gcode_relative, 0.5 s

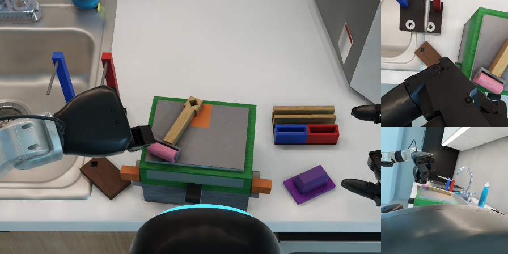R 318 -201 139, 21 97 15, 94 -24 23, 96, tips -43 24 119, -49 133 115, -61 44 48. L 303 132 137, 18 -2 -98, 8 -100 3, 34, tips 39 67 122, 42 108 118, 60 45 48. Camera -114 -2 757, 59 3 -81, 4 -100 -2

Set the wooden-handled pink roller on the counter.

T2 G91 G1 X30.3 Y-51.3 Z10.5 A1.8 B-3.2 C-17.0 S31.1
